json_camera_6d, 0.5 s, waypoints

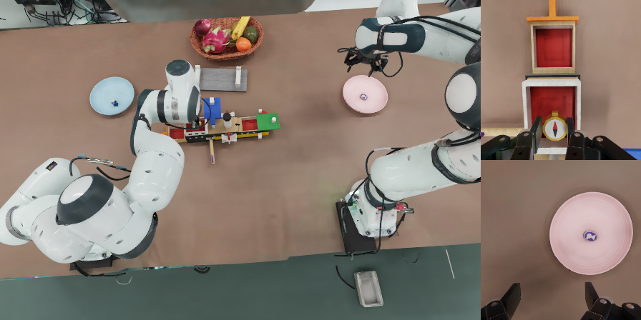R 465 -341 1104, 2 39 92, 95 27 -14, 74. L -174 -150 1141, 2 34 94, -10 -94 34, 28. Camera 1121, -1 -34 -94
{"right": {"position": [0.465, -0.341, 1.104], "rotation": [0.307, -0.879, 0.364, 0.951, 0.275, -0.139], "gripper": 0.074}, "left": {"position": [-0.174, -0.150, 1.141], "rotation": [-0.994, 0.104, -0.017, -0.104, -0.936, 0.336], "gripper": 0.028}}

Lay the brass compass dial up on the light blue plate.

{"right": {"position": [0.402, -0.325, 1.079], "rotation": [0.057, -0.915, 0.401, 0.995, 0.020, -0.096], "gripper": 0.074}, "left": {"position": [-0.203, -0.184, 1.073], "rotation": [-0.983, 0.176, -0.058, -0.185, -0.923, 0.336], "gripper": 0.000}}
